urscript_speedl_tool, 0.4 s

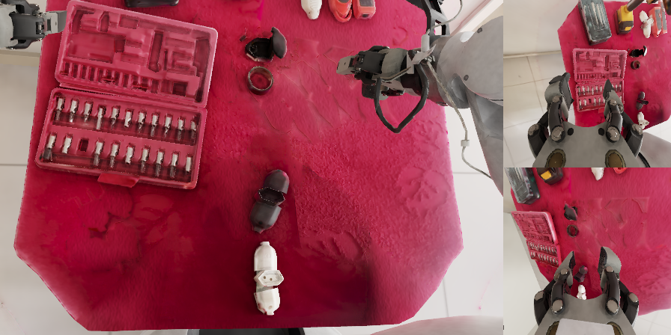R 245 572 300, -34 85 39, 92 39 -4, 44. L -165 512 306, 28 76 59, 96 -22 -17, 56. Camera 707, 16 95 26, 99 -17 0

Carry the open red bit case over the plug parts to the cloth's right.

speedl(in_tool([-0.036, -0.120, 0.059, 0.03, -0.14, 0.13]), a=5) # right
rq_move(162) # right
speedl(in_tool([-0.044, -0.024, 0.061, -0.07, -0.19, -0.16]), a=5) # left
rq_move(140) # left
